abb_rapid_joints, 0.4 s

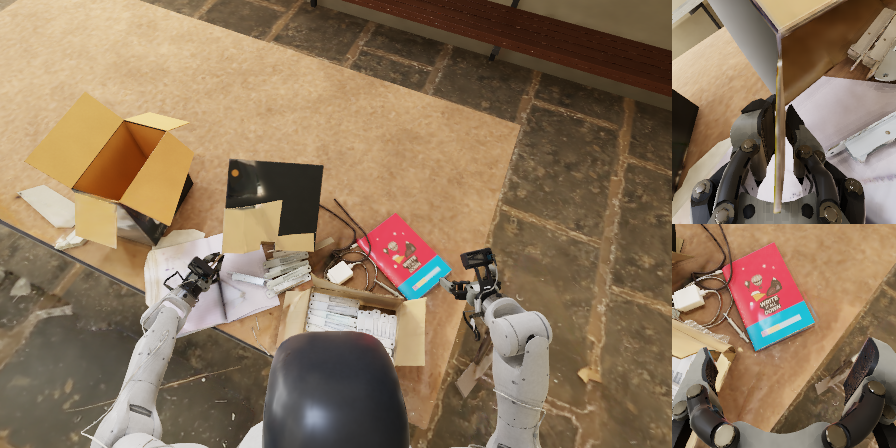R joints -78 -52 111 -124 -39 -4 79, 458 -350 254, 78 20 -60, 24 -97 -1, 121. L joints 65 -50 -65 -60 80 -20 29, 575 337 84, 87 -48 -12, -49 -77 -41, 3. Camera 70 -4 1225, 48 -1 -88, 0 -100 2
T_ROB_R: MoveAbsJ [-77.9,-52.4,111.0,-124.4,-39.0,-3.8,79.0], vmax, fine, tool0;
T_ROB_R: g_MoveTo 120.6;
T_ROB_L: MoveAbsJ [64.6,-50.1,-65.4,-60.3,79.8,-19.7,29.0], vmax, fine, tool0;
T_ROB_L: g_MoveTo 3.2;

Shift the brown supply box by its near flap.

T_ROB_L: MoveAbsJ [50.5,-55.6,-66.0,-50.2,73.7,-30.4,13.5], vmax, fine, tool0;
T_ROB_L: g_MoveTo 0.0;
